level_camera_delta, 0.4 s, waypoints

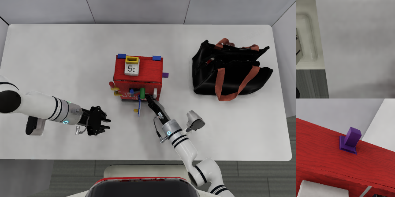R 1 789 218, -50 26 83, 43 90 -2, 17. L -139 702 100, 47 88 -6, 5 4 100, 16. Camera 866, 0 97 25, 100 0 0

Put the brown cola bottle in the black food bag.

R500501499500499499483 L500500501500500500499
